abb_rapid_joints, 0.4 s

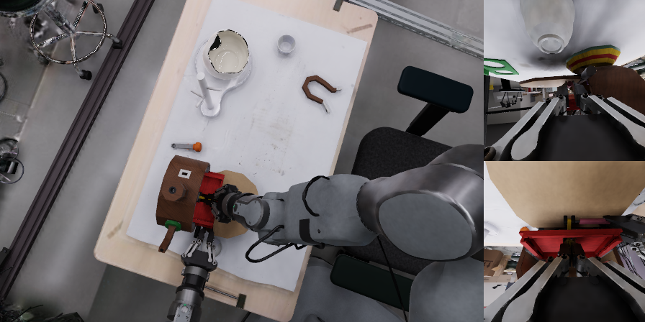R joints 71 59 -144 119 -50 -9 -12, 485 -200 100, 53 24 -81, -42 91 0, 5. L joints -30 -69 107 -106 94 16 20, 436 -150 72, 38 -80 -47, 91 42 3, 9. Camera 399 -233 1037, 8 -11 -99, -78 -62 1
T_ROB_R: MoveAbsJ [70.8,59.1,-143.8,119.3,-50.1,-9.0,-12.1], vmax, fine, tool0;
T_ROB_R: g_MoveTo 5.4;
T_ROB_L: MoveAbsJ [-29.6,-69.4,106.8,-105.6,93.7,16.2,20.0], vmax, fine, tool0;
T_ROB_L: g_MoveTo 9.4;

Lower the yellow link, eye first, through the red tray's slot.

T_ROB_R: g_MoveTo 0.0;
T_ROB_L: MoveAbsJ [-29.3,-70.2,106.3,-104.9,93.2,15.9,19.8], vmax, fine, tool0;
T_ROB_L: g_MoveTo 0.0;
